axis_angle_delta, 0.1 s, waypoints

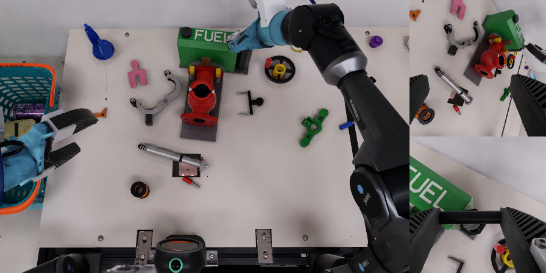R 520 -113 149, 54 28 -79, 48 -88 1, 64. L 258 218 206, 61 -48 -64, 33 -58 75, 93. Camera 106 -15 709, 28 1 -96, 0 -100 -1

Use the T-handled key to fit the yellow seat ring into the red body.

right position: -0.1 -0.7 3.2; rotation: -0.48 -0.81 -0.33 1.0; gripper: 2.2
left position: 0.0 0.0 0.0; rotation: -0.41 0.90 -0.12 0.3; gripper: 9.4
